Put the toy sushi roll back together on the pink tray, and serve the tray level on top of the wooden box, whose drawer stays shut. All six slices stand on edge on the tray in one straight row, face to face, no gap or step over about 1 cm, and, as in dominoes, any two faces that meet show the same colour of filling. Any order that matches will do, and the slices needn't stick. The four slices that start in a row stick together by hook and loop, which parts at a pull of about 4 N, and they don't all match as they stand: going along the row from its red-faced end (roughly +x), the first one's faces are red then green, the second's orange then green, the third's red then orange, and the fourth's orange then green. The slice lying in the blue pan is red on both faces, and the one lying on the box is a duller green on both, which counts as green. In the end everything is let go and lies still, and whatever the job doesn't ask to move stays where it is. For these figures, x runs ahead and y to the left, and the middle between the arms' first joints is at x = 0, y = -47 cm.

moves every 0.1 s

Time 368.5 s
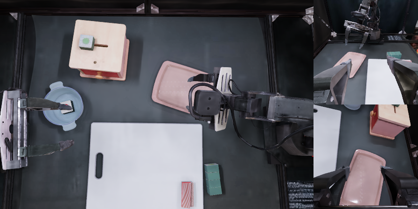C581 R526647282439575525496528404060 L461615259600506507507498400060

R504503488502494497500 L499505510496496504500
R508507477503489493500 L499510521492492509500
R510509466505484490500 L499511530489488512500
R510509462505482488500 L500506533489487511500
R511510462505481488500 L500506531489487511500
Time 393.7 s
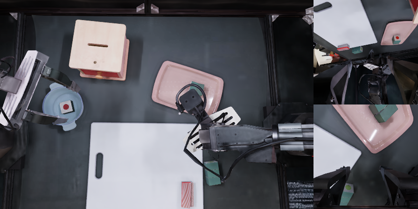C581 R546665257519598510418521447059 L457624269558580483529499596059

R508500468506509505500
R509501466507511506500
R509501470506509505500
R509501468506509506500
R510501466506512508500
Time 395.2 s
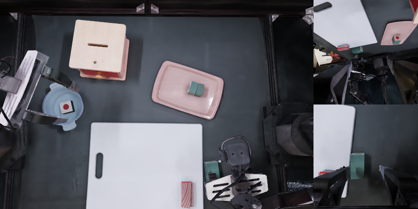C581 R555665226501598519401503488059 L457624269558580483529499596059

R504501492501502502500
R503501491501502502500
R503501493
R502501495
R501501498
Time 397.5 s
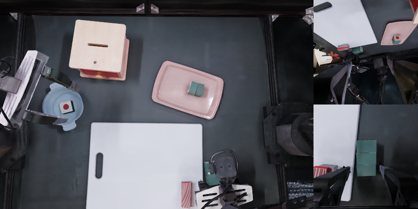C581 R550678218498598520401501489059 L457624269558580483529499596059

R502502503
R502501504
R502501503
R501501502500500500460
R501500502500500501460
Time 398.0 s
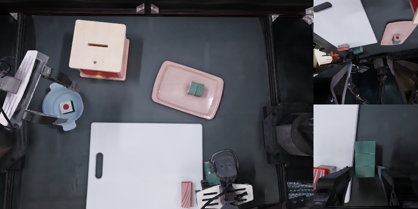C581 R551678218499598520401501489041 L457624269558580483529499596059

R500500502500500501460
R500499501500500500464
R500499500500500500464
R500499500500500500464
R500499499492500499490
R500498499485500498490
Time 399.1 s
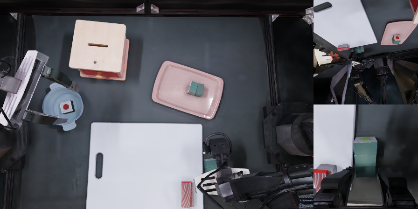C581 R551677218503599484401501489036 L457624269558580483529499596059

R500479487492502500490
R501473492497496503490
R498470498498492507490
R496473511499487511490
R495477522499484514490
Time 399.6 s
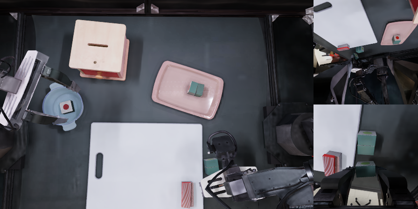C581 R551666219498598479403493479036 L457624269558580483529499596059

R497484534501484513490
R497488539503484513490
R498492540505484512490
R498494541506485511490
R498497529505490507490
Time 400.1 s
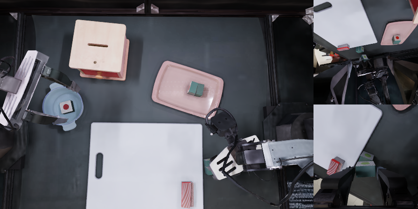C581 R551661236485597482413478455036 L457624269558580483529499596059

R497498529506490506490
R497499533507487507490
R497500530506489506490
R497500533507490505490
R497501535508487505490
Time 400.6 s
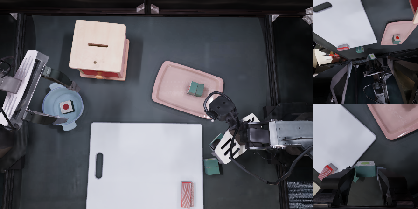C581 R550661250479597488425477438036 L457624269558580483529499596059

R497501531507489504490
R497502533507490503490
R497502536509487502490
R497501532507489502490
R497502533507489501490
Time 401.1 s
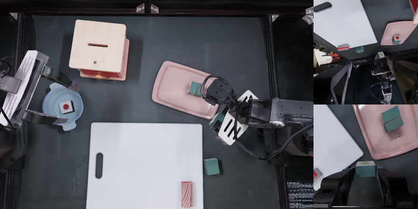C581 R550661264477597496439482423036 L457624269558580483529499596059

R496504536508487500490
R494502531507489500490
R492501530507490500490
R491501528506489500490
R491501527506490500490
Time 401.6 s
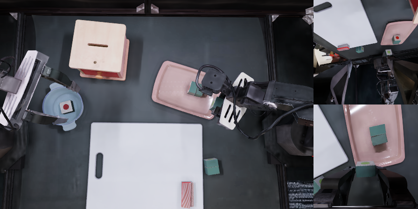C581 R551664277480598502454492412036 L457624269558580483529499596059

R492500522504492501490
R491500518504493501490
R491500516503495501490
R491499514503495501490
R491498513502496501490
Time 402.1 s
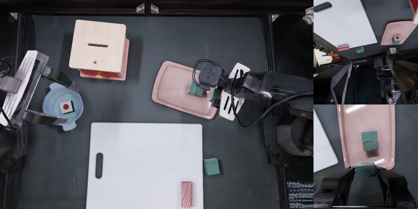C581 R551665283481598504462497407036 L457624269558580483529499596059

R491498512502496501490
R492499511502496501490
R492499511502496501490
R492498510502497501490
R492498507
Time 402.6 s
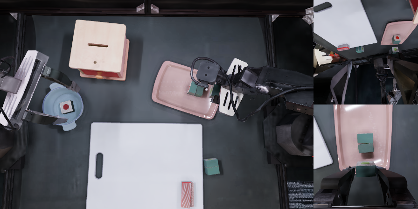C581 R551666286482598505467499406036 L457624269558580483529499596059

R491497505
R491497503
R492497503
R492497503
R493497502
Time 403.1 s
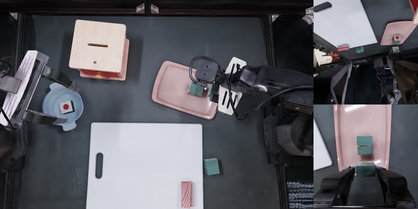C581 R550665287481598506468500405036 L457624269558580483529499596059

R496498501
R497499500
hold
hold
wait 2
R499510500500501499490
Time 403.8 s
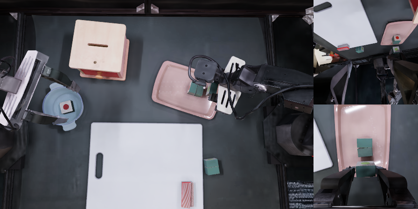C581 R549665288481598506468500405036 L457624269558580483529499596059

R498520500500503498490
R496525500
R497527499
R499524499
R501521499
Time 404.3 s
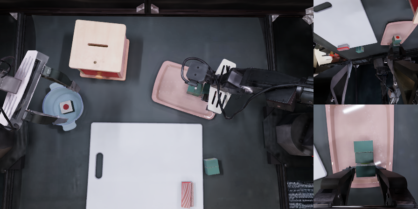C581 R546673289481598507465500406036 L457624269558580483529499596059

R502513498
R504508497
R505505497
R505504496
R505503496
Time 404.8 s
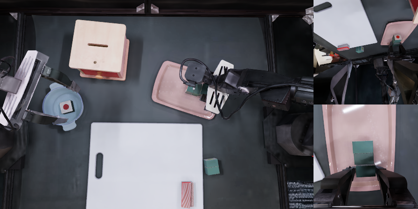C581 R545676289482598507465500406036 L457624269558580483529499596059

R505503497
R503501498499500500524
R502501499499500500524
R501499500500500500521
hold
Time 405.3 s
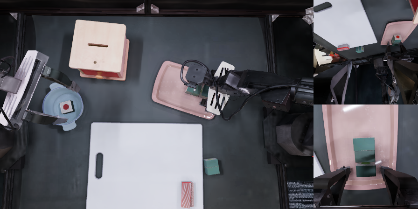C581 R546677288482598506465500406058 L457624269558580483529499596059

hold
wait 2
R501490500
R501480500
R501473500
R499470501
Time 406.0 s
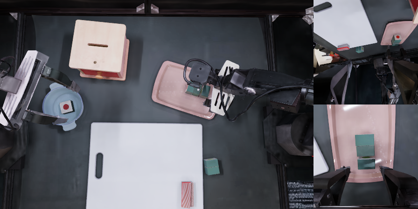C581 R548671287483598506465500406059 L457624269558580483529499596059

R494473498501500498500
R490477494502499495500
R485489487505498489500
R481498483508498484500
R480504482511498481500
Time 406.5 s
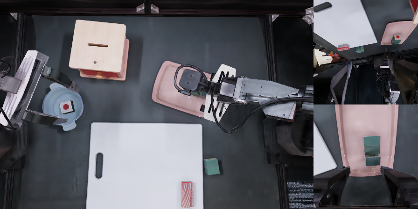C581 R545666282499599511466510407059 L457624269558580483529499596059

R480504483514498482500
R479504485518498485468
R480504486520498486468
R481503487521498489479
R482502488522498491500
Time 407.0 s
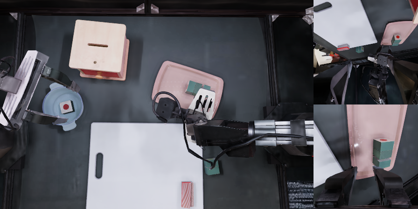C581 R539669275521590537473542413027 L457624269558580483529499596059

R486500492515499495500
R488499493514499497500
R488499495514500499500
R488500494515499499500
R490499495511499500500
